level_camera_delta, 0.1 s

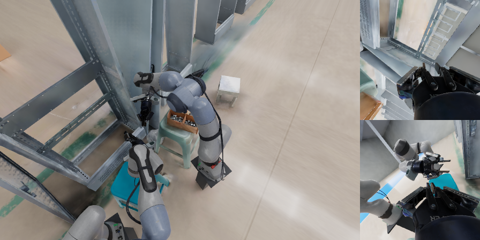R -239 963 586, -3 19 -98, -86 49 12, 11. L -336 968 520, -66 20 73, -45 -88 -17, 38. Camera 1208, 0 84 54, 100 0 0

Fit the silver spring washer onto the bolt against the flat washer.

R503487495499500496489 L534503494502509494501
